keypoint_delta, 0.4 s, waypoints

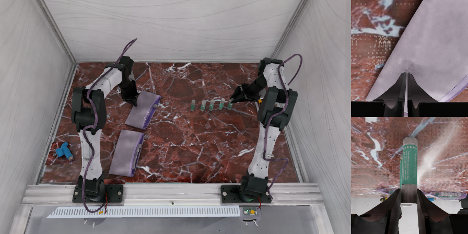R 297 868 604, -42 91 -6, 14 0 -99, 18. L -194 900 605, 15 97 17, 97 -18 18, 0. Camera 941, 1 86 50, 100 -1 0

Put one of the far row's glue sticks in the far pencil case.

R499473496503500482499500511 L499512501501501497501501497
